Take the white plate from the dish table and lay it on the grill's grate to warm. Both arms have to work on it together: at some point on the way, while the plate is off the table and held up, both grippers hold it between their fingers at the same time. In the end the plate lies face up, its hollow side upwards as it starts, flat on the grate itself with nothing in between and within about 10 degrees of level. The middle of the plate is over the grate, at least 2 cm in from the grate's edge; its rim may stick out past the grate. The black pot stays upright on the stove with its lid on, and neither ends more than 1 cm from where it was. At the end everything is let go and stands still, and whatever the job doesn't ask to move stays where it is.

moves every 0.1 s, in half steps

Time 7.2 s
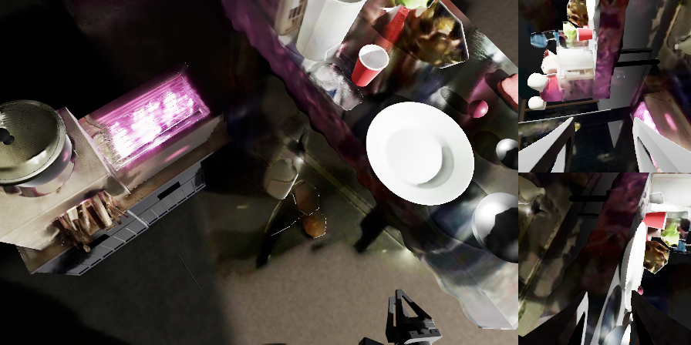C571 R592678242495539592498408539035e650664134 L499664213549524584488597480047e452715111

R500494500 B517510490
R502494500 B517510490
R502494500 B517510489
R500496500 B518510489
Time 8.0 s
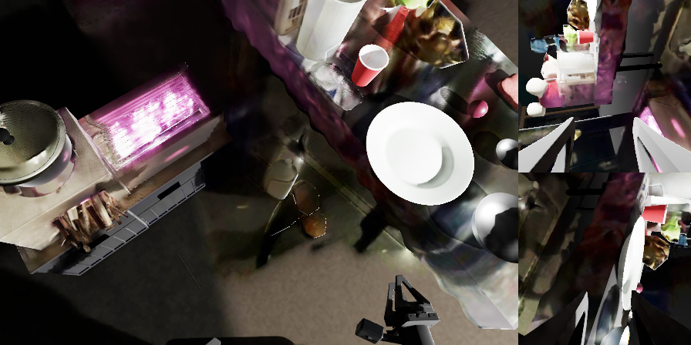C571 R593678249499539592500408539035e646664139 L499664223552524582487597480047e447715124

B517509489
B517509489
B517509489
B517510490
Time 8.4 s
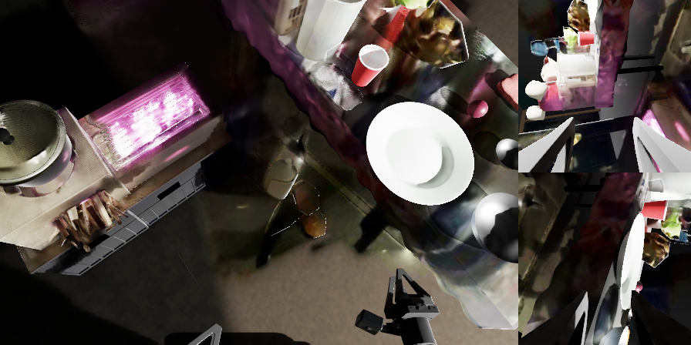C571 R594678252501539592501408539035e645664141 L499664229554524581486597481047e445715130

B517510490
B517510490
B518510489
B518510489
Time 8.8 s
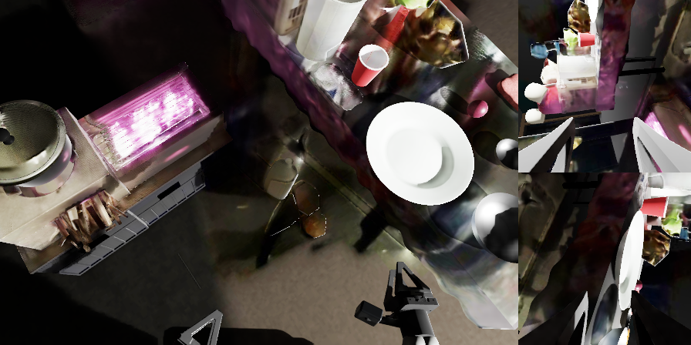C571 R594678256503539592501408539035e643664143 L499664234556524580486597481047e443715137

B518510489
B517510490
B517510490
B517510490
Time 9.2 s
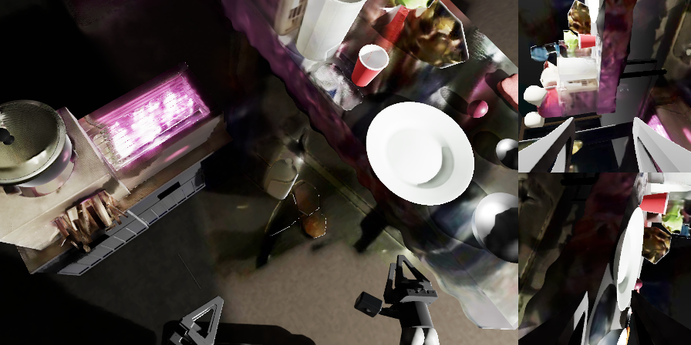C571 R595678259505539592502408539035e641664146 L499664240557524578486597481047e441715144

B517510489
B517509489
B517509489
B517509490
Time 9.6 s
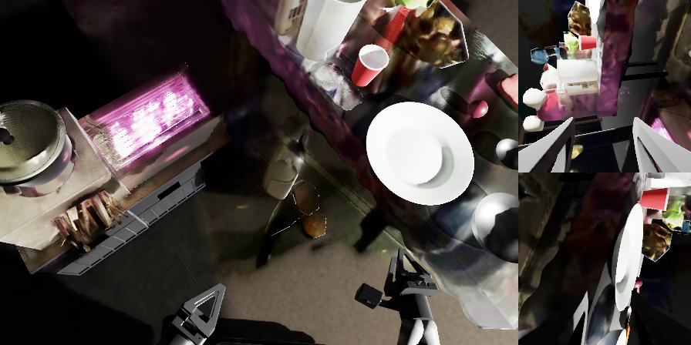C571 R596678263507539592503408539035e640664148 L500664246559524577485597482047e440715151

B517510490
B517510490
B517510489
B517510489
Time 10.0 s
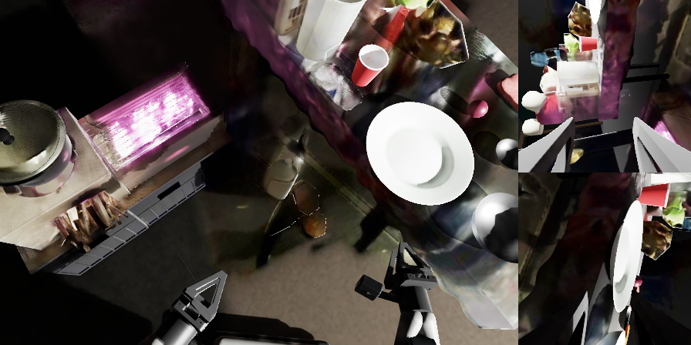C571 R597678266509539592504408538035e638664151 L501664251561524576485597482047e438715158

B517510489
B517510490
B517510490
B517510490
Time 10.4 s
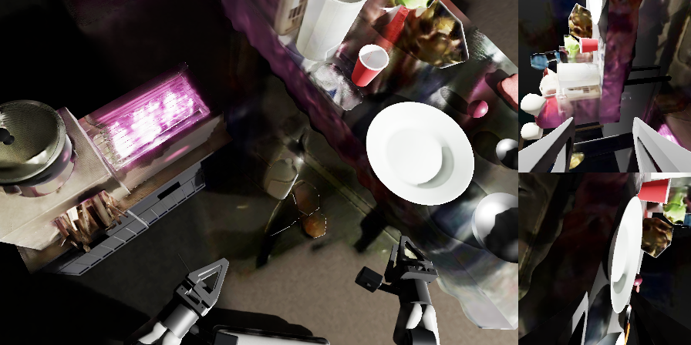C571 R598678269511539592505408538035e636664153 L502664257563524574484597482047e437715164

B517510489
B517510489
B517510489
B517510490
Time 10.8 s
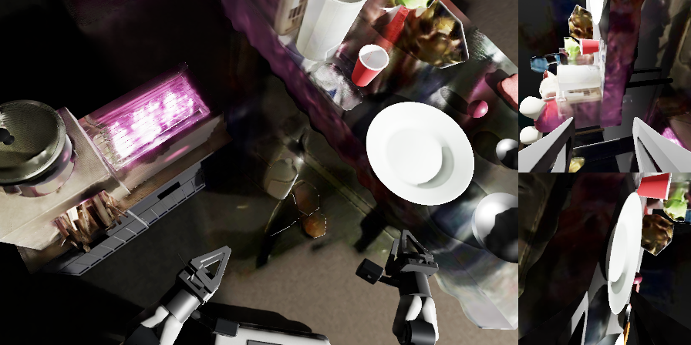C571 R599678273513539591506408538035e635664155 L502664262564524573484597483047e436715171

B517510490
B517510490
B517510489
B517510489
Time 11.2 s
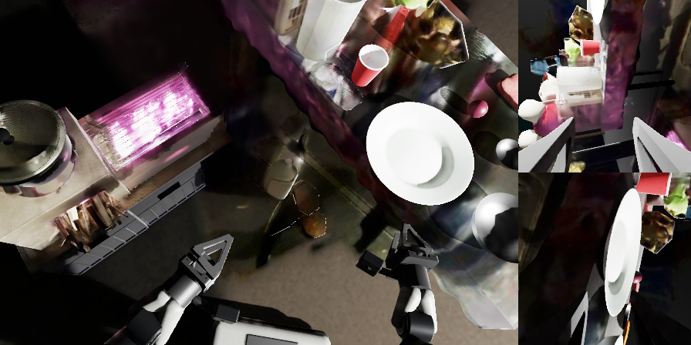C571 R600678276515539591507408538035e634664158 L503664268566524571484597483047e435715178

B517510489
B517509490
B517509490
B513507493
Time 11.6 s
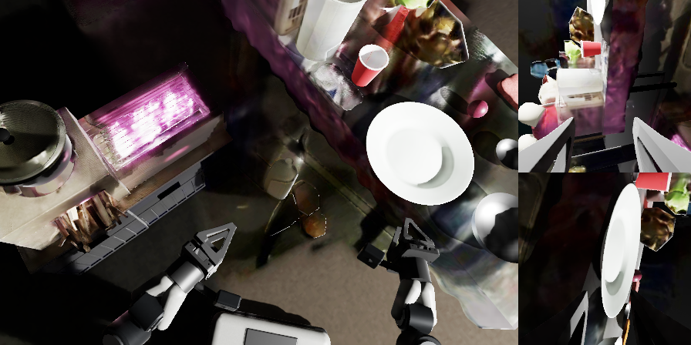C571 R602678280517539591508408538035e632664161 L505664274568524570483597483047e434715185

B508505496
B504503498
hold
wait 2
R521510512492500502500
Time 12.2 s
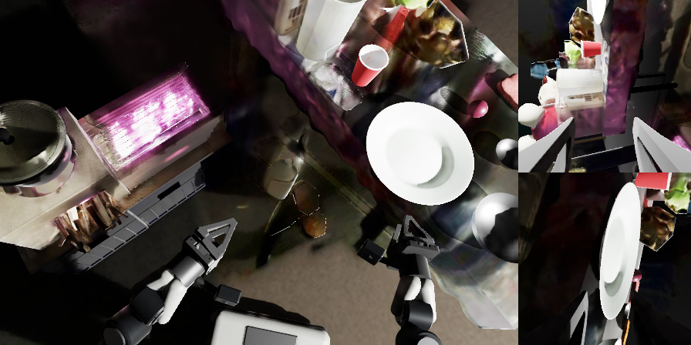C571 R602678281517540590507408539035e632664162 L505664275568524570483597483047e434715187

R540520525484502503500
R560528535480506504500
R557536537479506506500
R545540542481504506500
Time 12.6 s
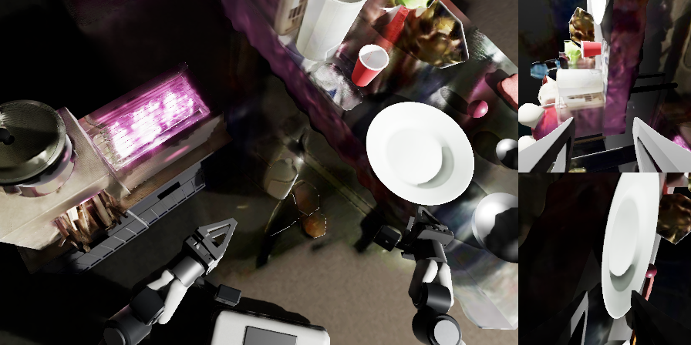C571 R614682287519550585511413548035e632665165 L505664275568524570483597483047e434715187

R539536543484502503500
R526532546490500502500
R516530548495500503500
R507528544
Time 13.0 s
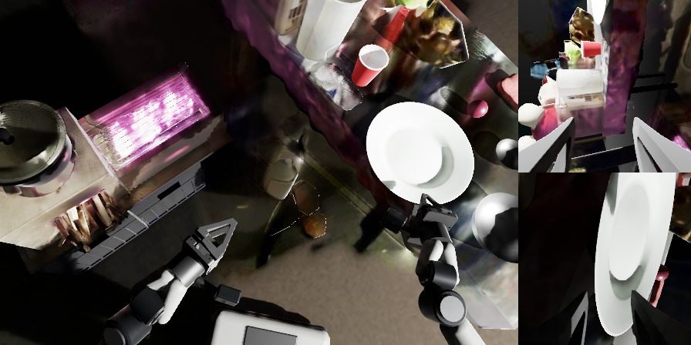C571 R619687296520554582513416552035e632668171 L505664275568524570483597483047e434715187

R504526538
R502518522496500501465
R500510508496500501465
R498504502498500500479
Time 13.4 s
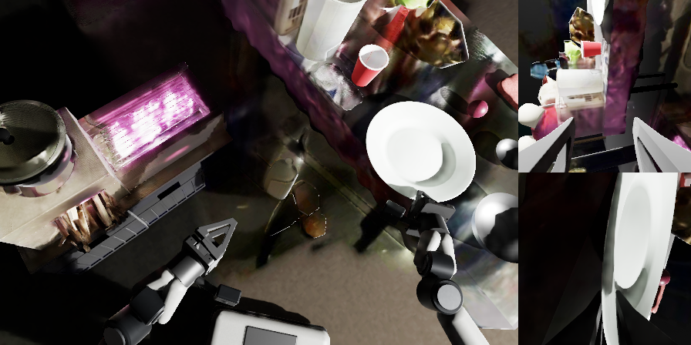C571 R620687300520553582512415552010e632669175 L505664275568524570483597483047e434715187

R498508500498500500491
R498516500496500501492
R498518500496500501492
R498518498494500501492
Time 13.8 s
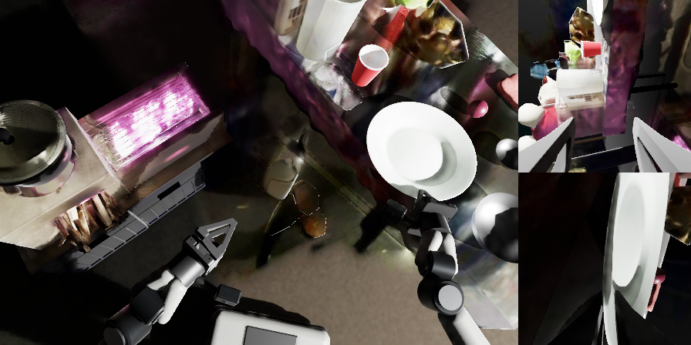C571 R620686300520552583512415551009e632669175 L505664275568524570483597483047e434715187

R498508498502500502492
R498498498512500498492
R496488499520500496493
R495484497522500496494
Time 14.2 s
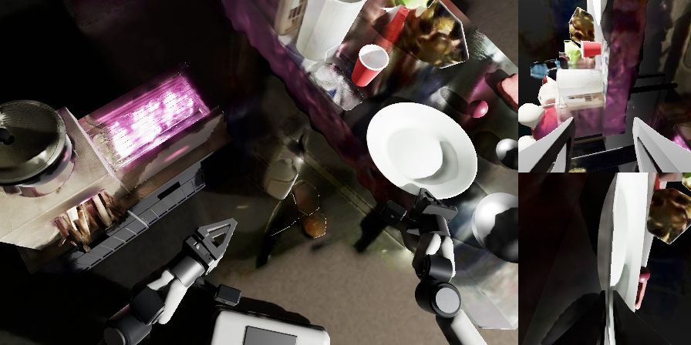C571 R619682300521542588509409541005e633670174 L505664275568524570483597483047e434715187

R497480496524500495500
R501474496525500495500
R494466489527498494500
R488454482531496494500
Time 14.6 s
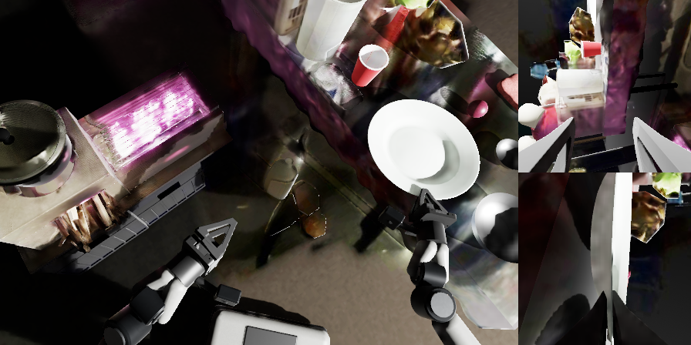C571 R618679299520526594505403525003e634671172 L505664275568524570483597483047e434715187

R467452468522490498498
R457464458508484500498
R452472455502484500498
R447466460506482499498
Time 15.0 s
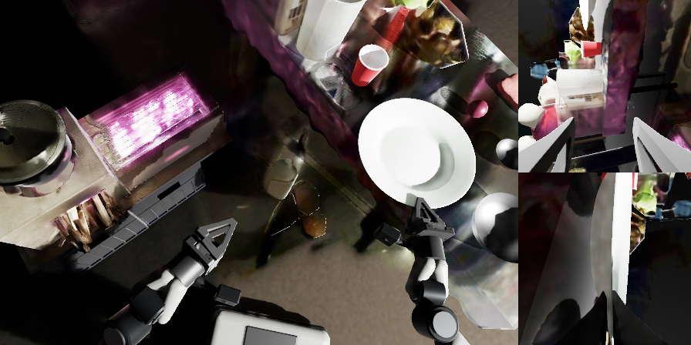C571 R610673292511521597503402520003e635669165 L505664275568524570483597483047e434715187

R437468464504478499498
R438474468504478499498
R434480479502476500498
R429486490502472500498
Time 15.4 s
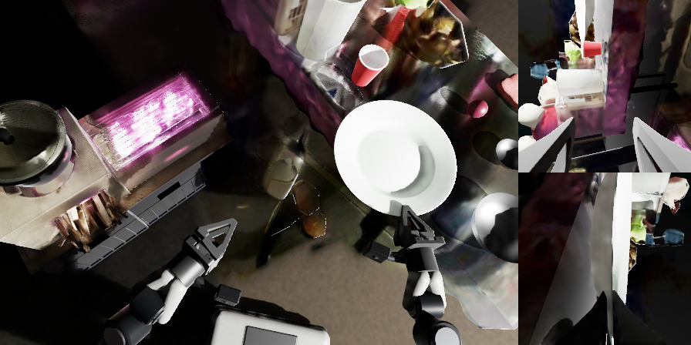C571 R597669287495519598499402519003e635668161 L505664275568524570483597483047e434715187

R438490494502476500498
R435498503500476500498
R429502511500472502498
R433502512500474502498
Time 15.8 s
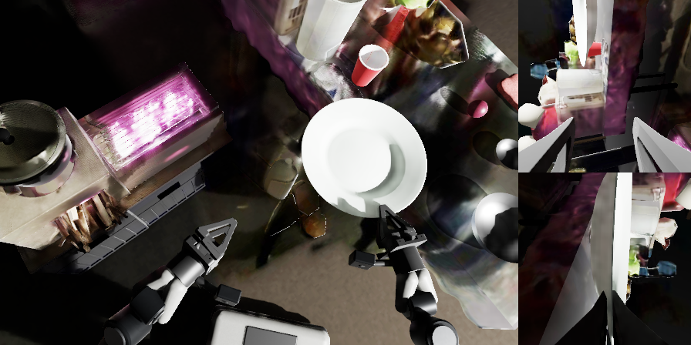C571 R584668287477518596496402517003e635668163 L505664275568524570483597483047e434715187

R444506518500476502498
R439504523502474500498
R443504520500476500498
R437508521500474500498
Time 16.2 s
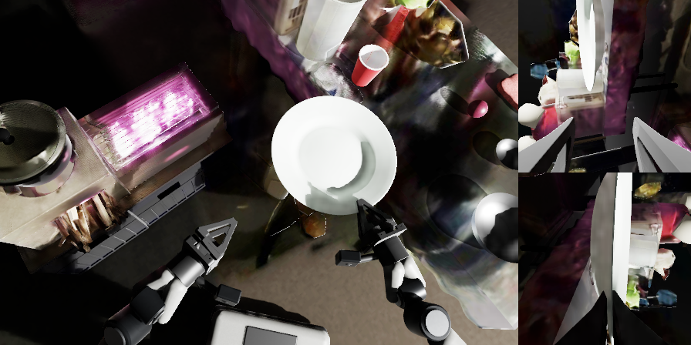C571 R572670290461518590493402517003e635671171 L505664275568524570483597483047e434715187

R436506525500472502498
R441504522500476502498
R444508518500478502498
R452506516500480502498
